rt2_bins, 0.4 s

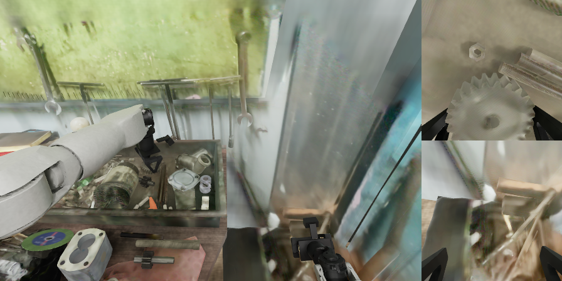R 607 -304 -166, 80 -9 -59, 1 -99 17, 89. L 797 299 28, 0 0 -100, -83 -56 0, 76. Base. Camera 149 60 567, 84 0 -54, 0 -100 1

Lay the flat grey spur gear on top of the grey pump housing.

0 128 128 128 128 128 128 2 120 125 151 129 133 123 155 128 128 128
